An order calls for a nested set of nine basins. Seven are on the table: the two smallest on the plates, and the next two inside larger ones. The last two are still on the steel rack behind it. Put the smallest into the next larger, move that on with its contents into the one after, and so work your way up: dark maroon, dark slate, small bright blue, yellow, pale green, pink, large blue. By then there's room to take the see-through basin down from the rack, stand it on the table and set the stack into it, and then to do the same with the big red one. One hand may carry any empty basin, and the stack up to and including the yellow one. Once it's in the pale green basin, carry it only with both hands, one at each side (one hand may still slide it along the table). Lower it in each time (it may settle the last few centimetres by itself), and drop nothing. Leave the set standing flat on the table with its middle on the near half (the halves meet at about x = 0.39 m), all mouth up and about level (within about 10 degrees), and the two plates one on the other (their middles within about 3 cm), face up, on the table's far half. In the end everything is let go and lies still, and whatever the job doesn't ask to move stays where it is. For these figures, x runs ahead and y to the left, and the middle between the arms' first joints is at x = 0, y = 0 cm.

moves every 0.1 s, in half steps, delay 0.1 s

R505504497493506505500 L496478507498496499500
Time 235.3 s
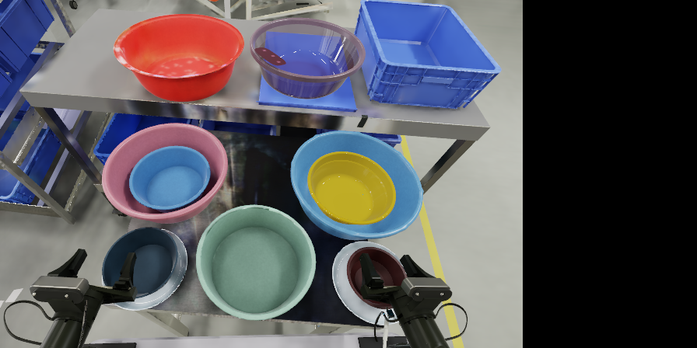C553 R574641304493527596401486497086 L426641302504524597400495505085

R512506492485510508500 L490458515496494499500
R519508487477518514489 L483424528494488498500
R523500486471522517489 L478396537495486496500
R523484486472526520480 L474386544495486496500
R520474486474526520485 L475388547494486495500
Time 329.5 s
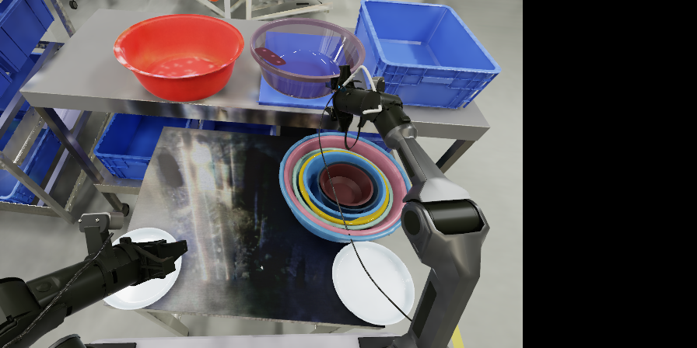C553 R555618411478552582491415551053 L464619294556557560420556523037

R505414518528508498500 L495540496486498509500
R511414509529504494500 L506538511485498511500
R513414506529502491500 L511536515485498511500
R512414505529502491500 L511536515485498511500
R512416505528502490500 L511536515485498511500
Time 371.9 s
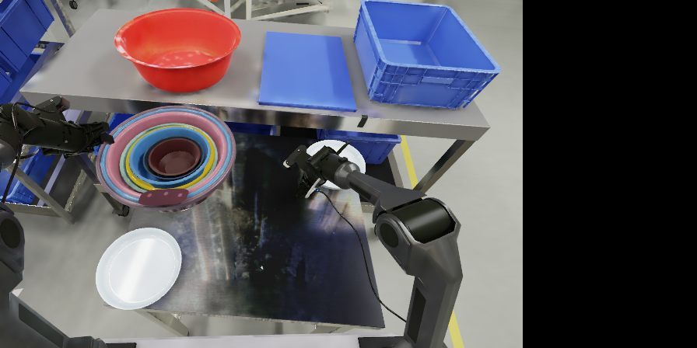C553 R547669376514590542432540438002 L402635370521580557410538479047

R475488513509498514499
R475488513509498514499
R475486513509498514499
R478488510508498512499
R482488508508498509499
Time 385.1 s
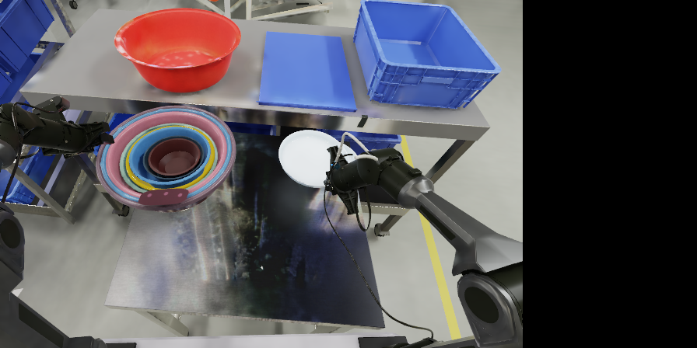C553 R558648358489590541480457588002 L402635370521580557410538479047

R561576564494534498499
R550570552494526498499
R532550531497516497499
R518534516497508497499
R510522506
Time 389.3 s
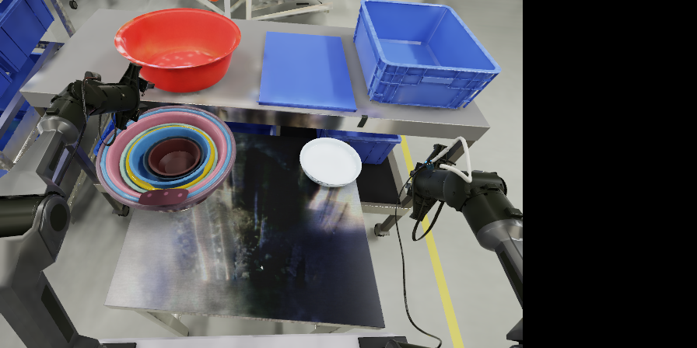C553 R605623340521573565530432567018 L434618405523548585476587457051

R569466440511526499500 L541446560525472466500
R558474452508520499500 L538444557526472464500
R531496477503510500500 L531446549526476470500
R512514495 L524446542525480474500
R502524504495498503500 L512450526522486487500
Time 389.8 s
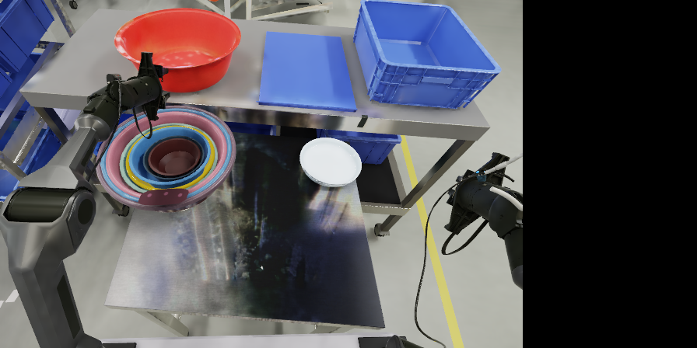C553 R613615331530567568536426557018 L443616415518537591502592462051

R501526508495498503500 L499450513518492497500
R501524508495498503500 L495452506516494503500
R501522508495498503500 L493450505517496505500
R501516508 L493452505517496505500
R502508507 L495454503516498506500
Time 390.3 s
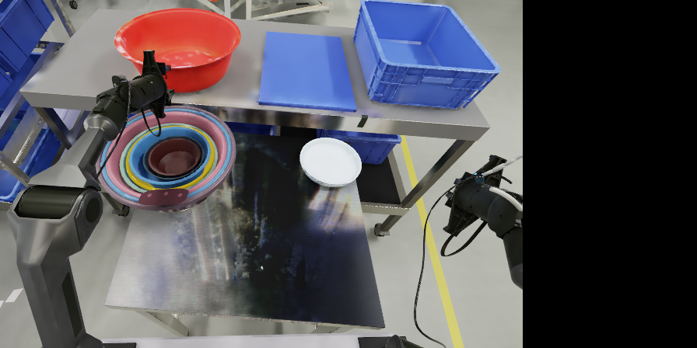C553 R613618332528569566537428559018 L443615416516535592506593464051

R502502504 L496460502513498503500
L498468499510498504500
L500474497506500502500
L500482497
L500492497
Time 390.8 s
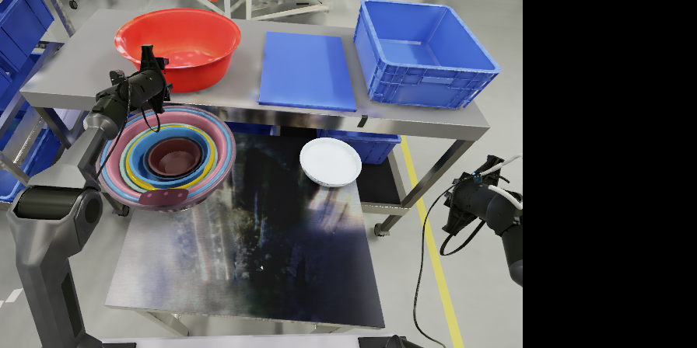C553 R613618332528570566537429559018 L443611417515530594504595469051

hold
hold
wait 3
L498508517
L498512533
L497520548
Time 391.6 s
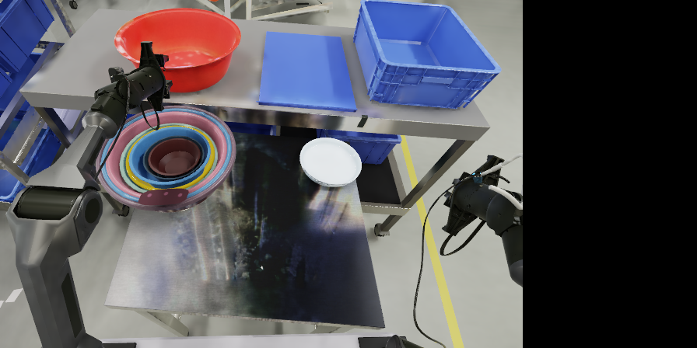C553 R613618332528570566537429559018 L443608420516528595503596471051

L496536555
L496540550
L496534541
L496522526
L495510512
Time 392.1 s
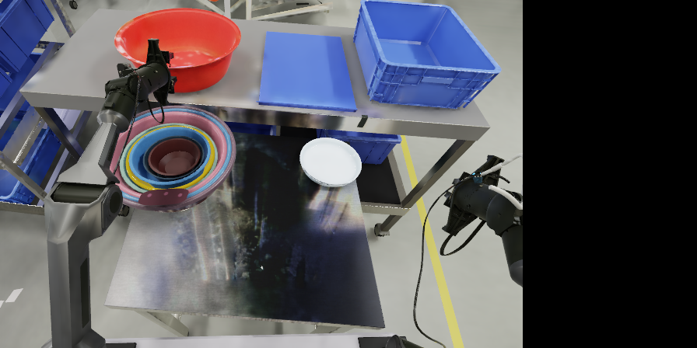C553 R613618332528570566537429559018 L444614428516530594503595469051

L496504505
L496500502
L496502502
L496504502
L496502502501498498460
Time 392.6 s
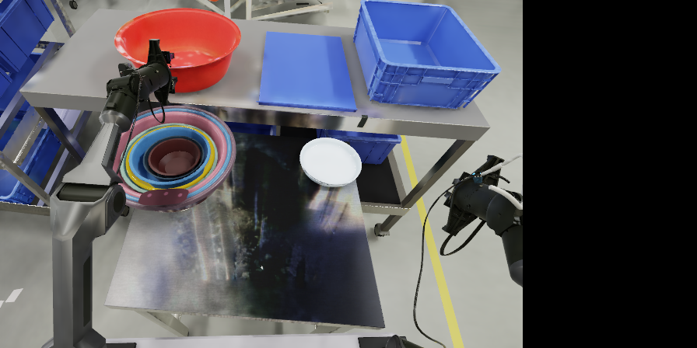C553 R613618332528570566537429559018 L444614428516531594504595469044

L496502502501498498460
L496502502501498498463
L496500502503498500483
hold
hold
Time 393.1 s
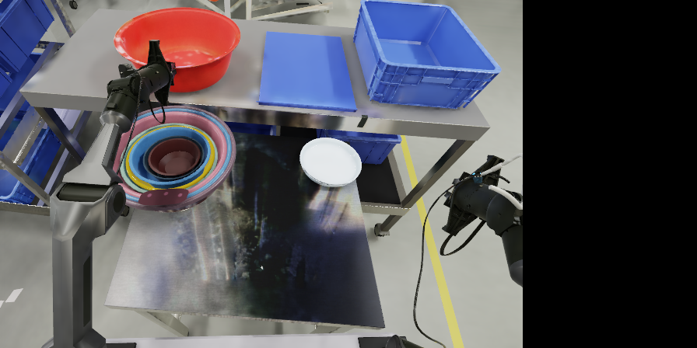C553 R613618332528570566537429559018 L444615428515530594504595469004

hold
L502486491501502498496
L507472483501506498496
L513470474498508499496
L516468469498510499496
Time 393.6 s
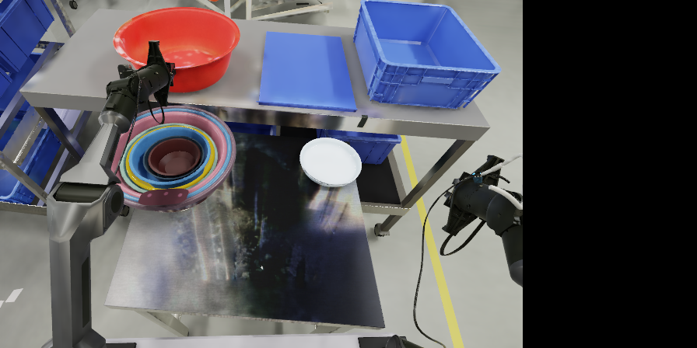C553 R613618332528570566537429559018 L443615427516531594502595468004

L521466470498510499496
L521466476500508497496
L520466477501506496496
L520466477503508497496
L521464476503508497496
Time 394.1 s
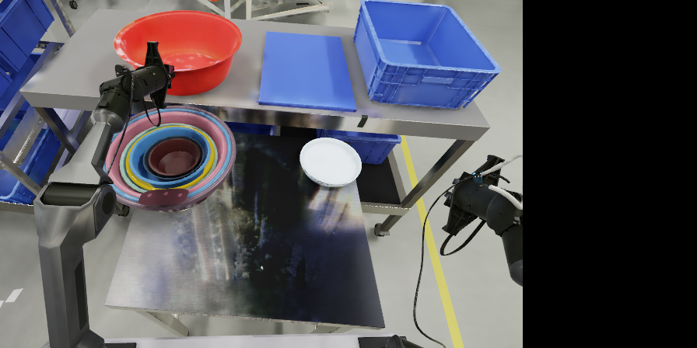C553 R613618332528570566537429559018 L444614423520534592500594465004

L523464477503508497497
L523462480504508495497
L519464485504506495497
L518464489505504497497
L515464492505504497497
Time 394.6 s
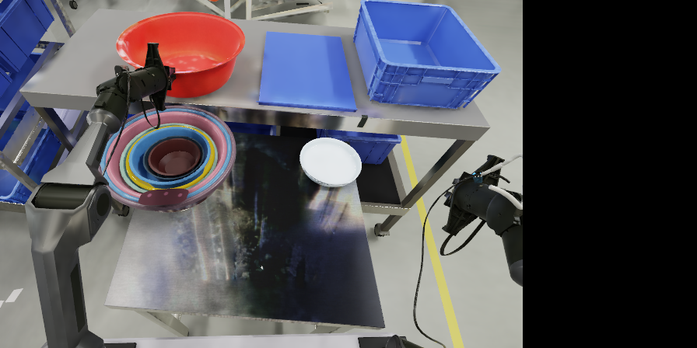C553 R613618332528570566537429559018 L445614421522535591500593464004

L515464492505504497497
L515464492505504497497
L515466492505504497497
L514468493505504497497
L511470496507502498497
